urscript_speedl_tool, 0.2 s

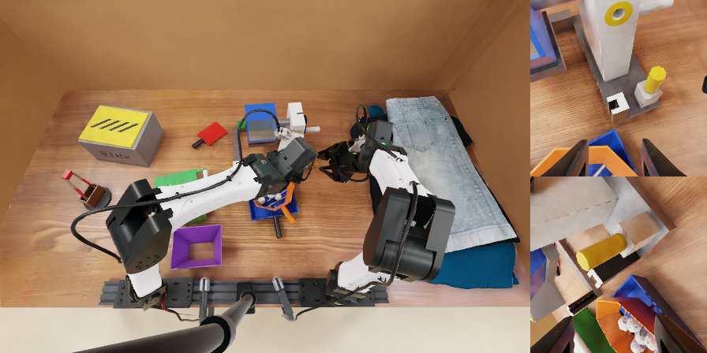R 170 684 405, -61 68 42, 43 72 -54, 48. L 69 650 389, 22 71 67, 96 -2 -28, 33. Camera 805, 0 89 46, 100 0 0

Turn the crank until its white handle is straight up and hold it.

speedl(in_tool([0.109, -0.035, 0.005, 0.20, -0.07, 0.36]), a=5) # right
rq_move(123) # right
speedl(in_tool([0.027, 0.138, 0.023, 0.17, -0.09, -0.12]), a=5) # left
rq_move(164) # left
